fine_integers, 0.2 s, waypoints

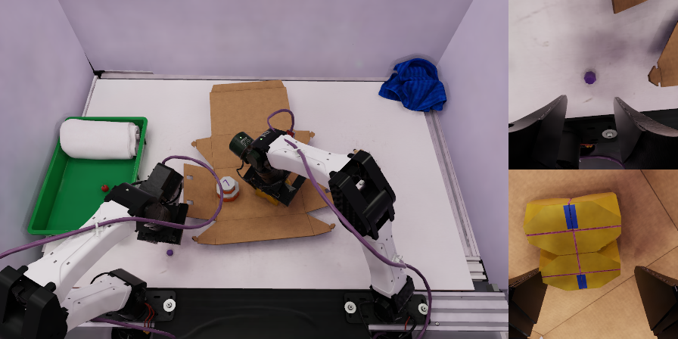R 299 -32 33, 25 -23 -94, -58 -81 4, 92. L 147 233 70, 25 -4 -97, -15 -99 0, 51. Camera -178 9 943, 52 1 -85, 1 -100 0
29904,-3201,3335,28221,-8899,4735,9237,14717,23254,6986,30888,-2285,3921,5063

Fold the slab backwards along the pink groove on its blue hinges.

30812,-2577,7683,29300,-7666,6250,9330,14718,23253,6986,30888,-2285,3921,4982
